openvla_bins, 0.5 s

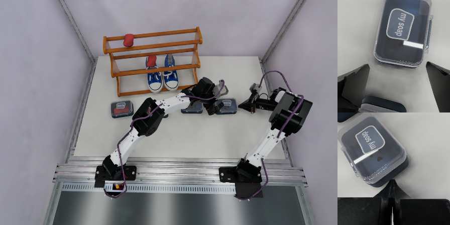R 408 -40 1064, -79 -19 58, 54 -66 53, 0. L 262 -48 1051, 82 8 57, 24 85 -46, 94. Camera 960, -1 -47 -88

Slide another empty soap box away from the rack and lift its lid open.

128 128 128 128 128 128 0 128 128 128 128 128 128 255
